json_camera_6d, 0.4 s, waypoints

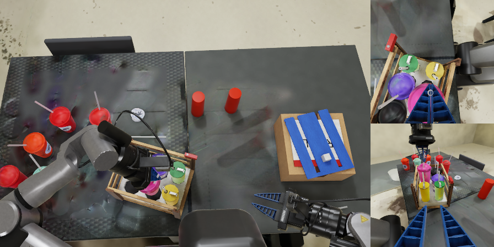R 219 235 976, -88 -18 45, 36 -86 36, 23. L -91 175 1034, 51 41 76, 0 88 -47, 0. Camera 1308, -1 -38 -92
{"right": {"position": [0.219, 0.235, 0.976], "rotation": [-0.321, -0.479, -0.817, 0.362, -0.859, 0.361], "gripper": 0.023}, "left": {"position": [-0.091, 0.175, 1.034], "rotation": [0.859, -0.242, -0.451, 0.000, 0.881, -0.473], "gripper": 0.000}}

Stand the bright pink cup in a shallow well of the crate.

{"right": {"position": [0.219, 0.235, 0.976], "rotation": [-0.320, -0.480, -0.817, 0.363, -0.859, 0.362], "gripper": 0.024}, "left": {"position": [-0.092, 0.185, 1.052], "rotation": [0.860, -0.244, -0.448, 0.000, 0.878, -0.478], "gripper": 0.000}}
